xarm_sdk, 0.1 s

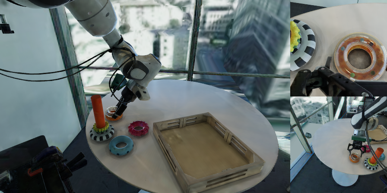R 516 212 29, -47 38 -80, 64 77 -1, 88. Camera 206 -425 495, 55 69 -48, 78 -63 -1
arm.set_servo_cartesian([515.7, 212.5, 28.7, -179.5, -37.0, 140.0])
arm.set_gripper_position(850)

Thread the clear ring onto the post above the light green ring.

arm.set_servo_cartesian([516.5, 213.4, 28.2, -179.5, -37.1, 140.1])
arm.set_gripper_position(817)
